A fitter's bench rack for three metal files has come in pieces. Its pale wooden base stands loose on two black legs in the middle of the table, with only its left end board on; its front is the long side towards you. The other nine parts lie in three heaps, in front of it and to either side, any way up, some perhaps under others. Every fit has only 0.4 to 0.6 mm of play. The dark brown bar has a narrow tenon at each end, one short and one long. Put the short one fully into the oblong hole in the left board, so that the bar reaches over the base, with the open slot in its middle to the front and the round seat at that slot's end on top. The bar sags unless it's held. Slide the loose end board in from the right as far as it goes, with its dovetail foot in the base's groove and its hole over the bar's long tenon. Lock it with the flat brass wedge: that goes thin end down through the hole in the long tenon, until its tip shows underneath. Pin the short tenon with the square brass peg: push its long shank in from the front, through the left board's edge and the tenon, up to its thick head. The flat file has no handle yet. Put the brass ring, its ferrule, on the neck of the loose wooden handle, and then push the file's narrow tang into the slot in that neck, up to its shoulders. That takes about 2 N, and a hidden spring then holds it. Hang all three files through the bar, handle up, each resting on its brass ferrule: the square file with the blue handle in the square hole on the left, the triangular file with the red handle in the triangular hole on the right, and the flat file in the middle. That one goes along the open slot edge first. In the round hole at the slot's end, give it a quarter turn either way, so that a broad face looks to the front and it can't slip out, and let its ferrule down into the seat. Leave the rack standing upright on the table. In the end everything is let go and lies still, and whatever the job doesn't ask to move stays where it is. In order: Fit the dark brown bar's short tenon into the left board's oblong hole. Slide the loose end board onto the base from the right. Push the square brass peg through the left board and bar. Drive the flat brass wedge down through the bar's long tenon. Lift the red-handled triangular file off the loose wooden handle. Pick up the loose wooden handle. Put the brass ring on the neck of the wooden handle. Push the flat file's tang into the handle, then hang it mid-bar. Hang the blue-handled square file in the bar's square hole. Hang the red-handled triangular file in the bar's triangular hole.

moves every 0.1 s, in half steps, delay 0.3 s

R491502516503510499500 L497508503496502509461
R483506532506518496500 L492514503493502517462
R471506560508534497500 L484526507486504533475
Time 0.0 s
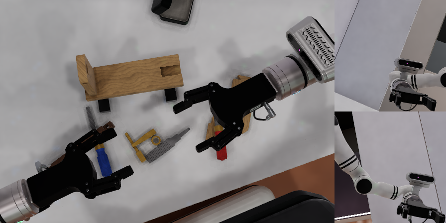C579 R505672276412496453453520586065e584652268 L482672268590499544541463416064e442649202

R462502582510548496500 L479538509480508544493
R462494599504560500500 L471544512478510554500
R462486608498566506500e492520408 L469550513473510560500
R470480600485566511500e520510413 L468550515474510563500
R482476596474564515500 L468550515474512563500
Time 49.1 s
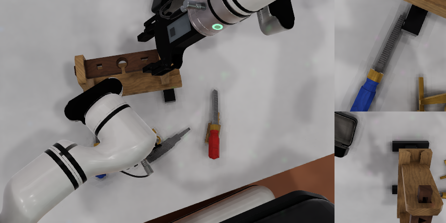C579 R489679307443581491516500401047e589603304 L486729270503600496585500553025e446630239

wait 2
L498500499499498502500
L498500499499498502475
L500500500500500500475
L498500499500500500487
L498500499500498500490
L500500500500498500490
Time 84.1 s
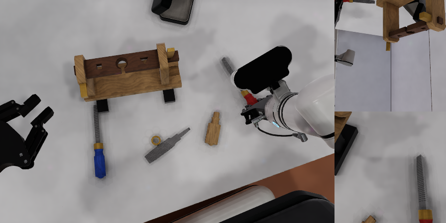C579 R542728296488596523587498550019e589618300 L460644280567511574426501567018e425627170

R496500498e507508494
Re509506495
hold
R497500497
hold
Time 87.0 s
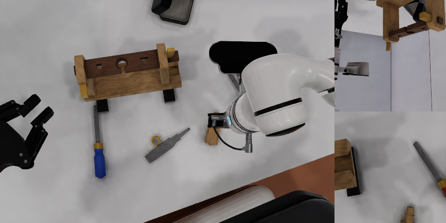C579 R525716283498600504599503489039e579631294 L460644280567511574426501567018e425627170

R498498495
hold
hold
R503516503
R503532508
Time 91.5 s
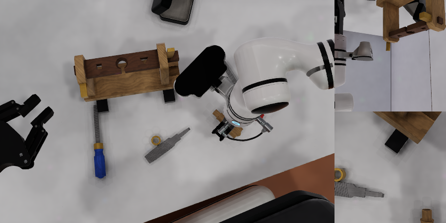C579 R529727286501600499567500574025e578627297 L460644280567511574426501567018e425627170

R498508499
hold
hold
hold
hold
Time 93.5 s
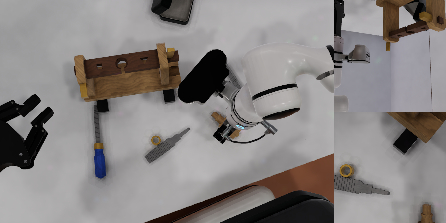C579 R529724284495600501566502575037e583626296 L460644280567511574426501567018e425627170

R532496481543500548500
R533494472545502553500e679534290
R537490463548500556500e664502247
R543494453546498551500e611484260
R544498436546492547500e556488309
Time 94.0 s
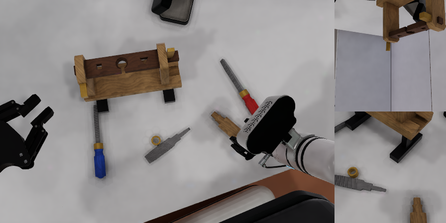C579 R534720282459584535566501575039e611634275 L460644280567511574426501567018e425627170

R535504424538486535500e521498364
R520506415529482529500e499510402
R503502430514484519500e493510443
R493496469504492506500
R497494503
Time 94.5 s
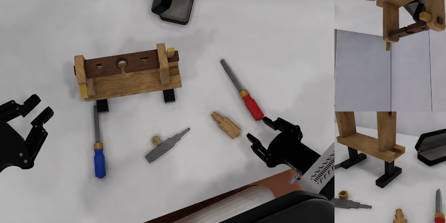C579 R542720281440555558569499572039e628635245 L460644280567511574426501567018e425627170

R502498505
R500498504
R500498504
R500498504
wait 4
R493506508
R482510517
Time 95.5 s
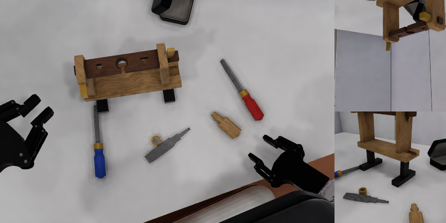C579 R542720275434550557565500576039e626637238 L460644280567511574426501567018e425627170

R468520526501502498500e480520481
R459526531e470528473
R461528521
R469528518
R480526511
R487522505e479514483
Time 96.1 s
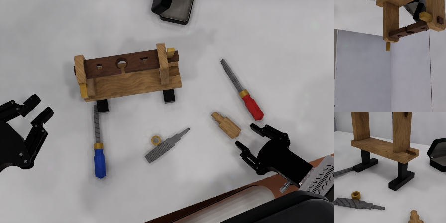C579 R535724282436550558567499575039e622641236 L460644280567511574426501567018e425627170

R492514503e486508475
R495510496
R499508497
R499506497
hold
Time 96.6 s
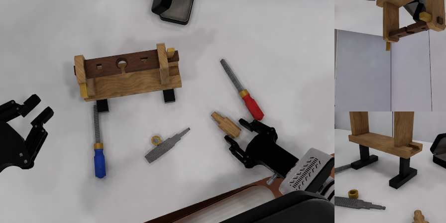C579 R532728284435550558567499575039e618644235 L460644280567511574426501567018e425627170

hold
hold
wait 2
R498500499500500500462
R498500499500500500462
R500500500500500500475
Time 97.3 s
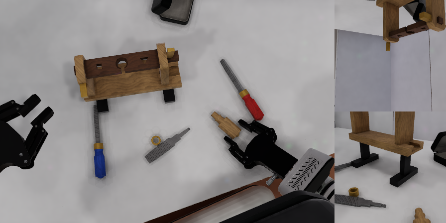C579 R532729284435550558566499575039e617645234 L460644280567511574426501567018e425627170

R500500500500500500477
R500500500500500500477
R500500500500500500477
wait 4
L506510502506494496514
L512520503512486492514
L523544501514472482509
L531560504517462474500
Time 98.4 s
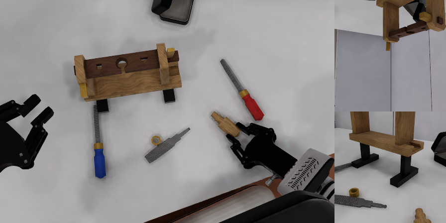C579 R532729284435550558566499575024e617645234 L460644281566510574425500566021e428629169

L543582505505454472500
L546594508493450469500
L550598505472458478500
L547600506452466485500
L540592501442480500500e458460459
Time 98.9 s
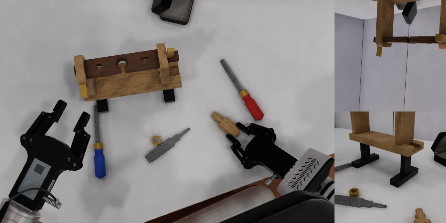C579 R532729284435550558566499575024e617645234 L470662282536493593408511537032e453643160

L538588498435494510500e272444530
L532580496434508523500
L531584493428518529500e231428755
L525600482417526539500e313416808
L521608474413534549500e404400819
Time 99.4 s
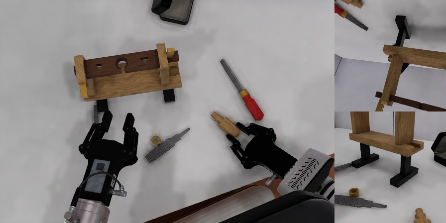C579 R532729284435550558566499575024e617645234 L482682285523533591405527514032e449637166

L524594473419540551500e478384802
L527574481426544548500e537374768
L525556491434542544500e584382718
L530544499441540539500e617412669
L534534501451534530500
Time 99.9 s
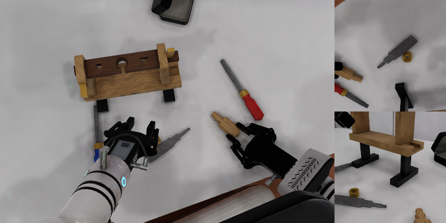C579 R532729284435550558566499575024e617645234 L488703282522585548404509527032e425621220

L529532497459528526500
L523524492470520520500
L520516493479512513500
L509508495489506506500
L505502498
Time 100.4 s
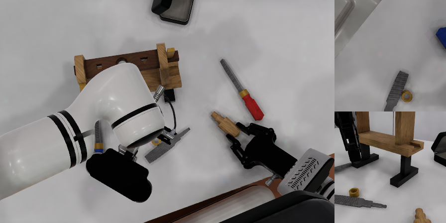C579 R532729284435550558566499575025e617645234 L493712282504600507415499552032e448607251

hold
hold
hold
hold
L497518492
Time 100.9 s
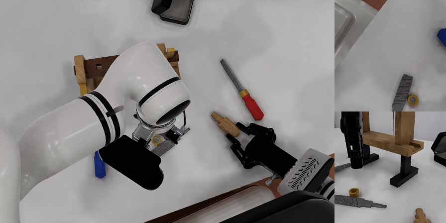C579 R532729284435550558566499575025e617645234 L495714282500600500417500555032e456609254

L492538488
L489548485
L490546487
L497528492
L499510497e494516493
Le494510493
hold
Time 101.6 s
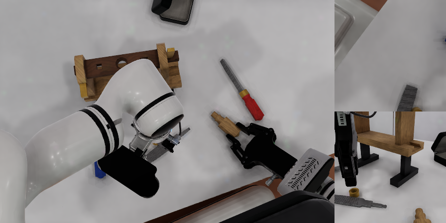C579 R532729284435550558566499575025e617645234 L493723279499600500417500555032e456613253

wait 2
L500504500
L500508500
L500512500
L499514502
L499512502
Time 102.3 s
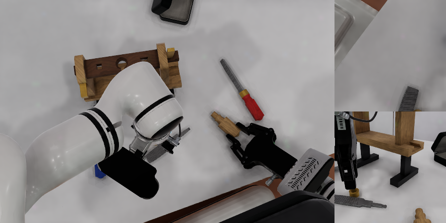C579 R532729284435550558566499575025e617645234 L493724278500600500417500555032e455616252

L500512500
L500514500e499518491
L500514500e499520491
L500512500
L500510500
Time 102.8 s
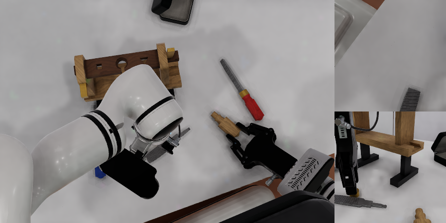C579 R532729284435550558566499575025e617645234 L493727279500600501417499556032e456618251

L500506500
hold
hold
hold
hold
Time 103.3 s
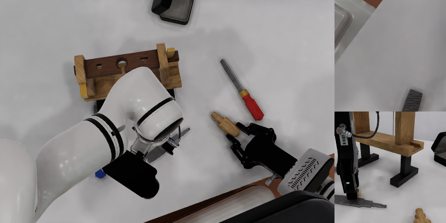C579 R532729284435550558566499575025e617645234 L493729279500600500417500555032e457620250

hold
L499500502501500498468
L499500502501500498468
L499500502502498501481
L502500501500500500482
L503500499500502500482
L501500498500498500482
hold
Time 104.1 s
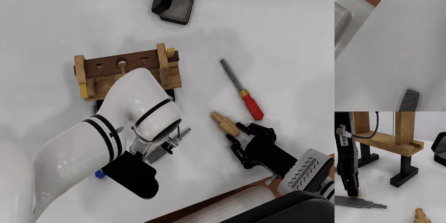C579 R532729284435550558566499575025e617645234 L493729279500600501416499555018e456620250

hold
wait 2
L499492502
L500486500
L500474500
L501464498
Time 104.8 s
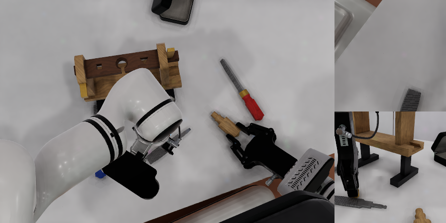C579 R532729284435550558566499575025e617645234 L493729279500600501416500555018e456620250

L500470500
L500478500
L500488500
L500496500
hold
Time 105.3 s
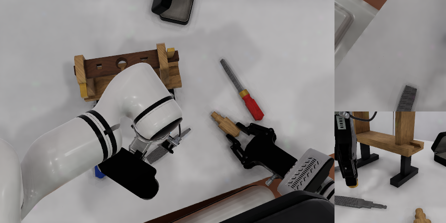C579 R532729284435550558566499575025e617645234 L493723279500600501416499555018e454617251

hold
R500494500 L501492498
R500488500 L500486500
R500474500503498503490 L502462501499500491490
R497462497504494506490 L505442498497498481490
R486438492511484515490e523482512 L503414497495494465490
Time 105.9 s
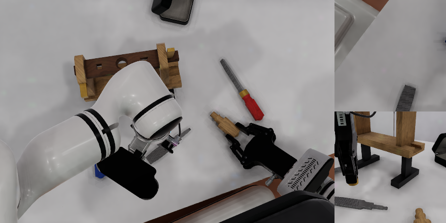C579 R531728284435549558566499575025e618644235 L493721279500600501416500555018e451614250

R477422488517478522490e521484524 L509394495491494453490
R470408483526470526490 L505378498489492443490
R464398481529466534490 L512370496488490435490
R462394482532466537490 L510374496485488436490
R459394479534466538490e477518534 L514382493484492439490
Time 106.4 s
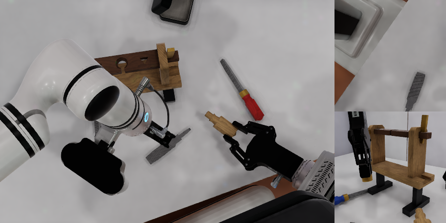C579 R527713281422534553556501583025e622641238 L496700278529595496420527554018e437609245

R461402480531470536490e473522519 L516410493488494454490
R464412481526474532490 L516436493490496466490e500524489
R473434487518482525490 L513468495495500481490e504522495
R481454492512488518490 L513492495497500490490
R490478494507494509490 L508498497
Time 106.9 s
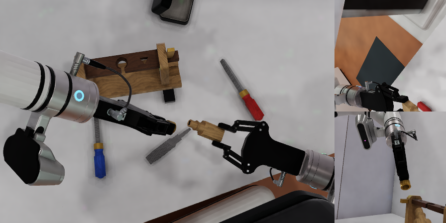C579 R517685276405491529530489595025e618644249 L500670277574567490443570544018e427611235

R496492498
hold
hold
hold
hold
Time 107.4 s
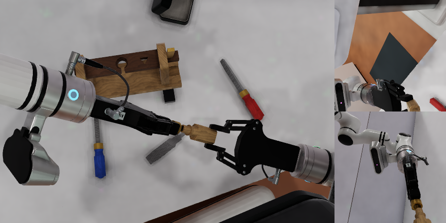C579 R515680275404482523526486596025e614646252 L501669276577563489446572543018e427613234

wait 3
L502502501
L504504500501500503490
L506504500
L504506502503500503490
L501506503
L499504502
L499504502
L501504503
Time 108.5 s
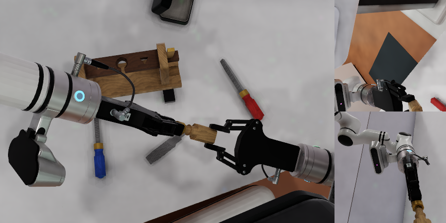C579 R515680275404482523526486596025e614646253 L503669276576564490446571544018e427613234

L502504501
hold
hold
L502502501
L502504501
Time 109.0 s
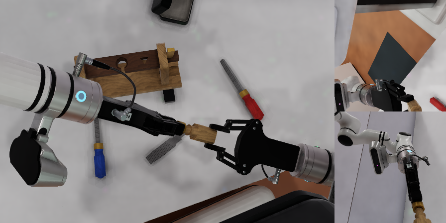C579 R515680275404482523526486596025e614646253 L503670276576565490445571544018e427613234

L503502499
L503502499
hold
L504504500
L506506500
L507506499
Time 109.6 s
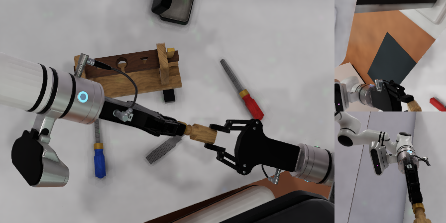C579 R515680275404482523526486596025e614646253 L503670276576565490445571544018e427614234

L504504500
L504504500
L506506500
L504504500
hold
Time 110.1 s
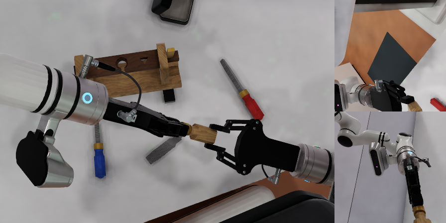C579 R515680275404482523526486596025e614646252 L505671276576565490445571544018e428614234

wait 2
R503494514504506495490 L500500500500500500514
R508490527506512490490 L500500500500500500511
R519482553511522483490 L502498496498500499508
R528486570518530473490
R531482577517532468490e555454451 L496496500
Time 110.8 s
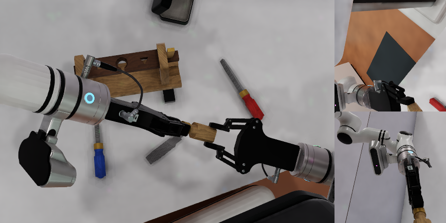C579 R515678277405484527529482594025e618644251 L505672276576565490445571544028e428615234

R531484573515532467490e543460442 L491494501
R525492551512524475490 L481488505502500501500
R518496535504516484490 L472482506504500502500
R510500517501508492490 L470502505511502509500
R505500504 L472526504517506516500
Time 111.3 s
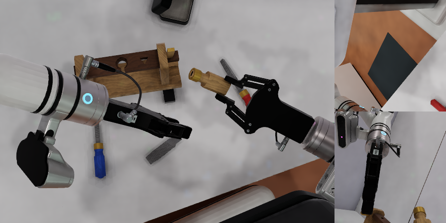C579 R520672295413500550545458579025e628635243 L503671276576565490445571544028e427614234

L480570502527508528500
L487600501537512537500
L493620497539516542500
L494630500540516544500
L501618498537520541500
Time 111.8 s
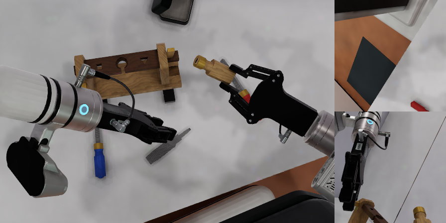C579 R521672297415503553546456577025e629634239 L498680276564577497438554558028e425613231

L503604499532520539500
L504574502523514529500e534544512
L507548503514512519500e529538503
L499526502507506509500
L500508500
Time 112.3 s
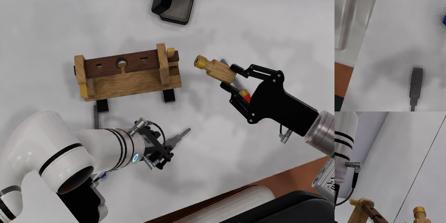C579 R521672297415503553546456577025e629634239 L497710275533593517436509577028e428620231

hold
hold
hold
L500514504
L502532505
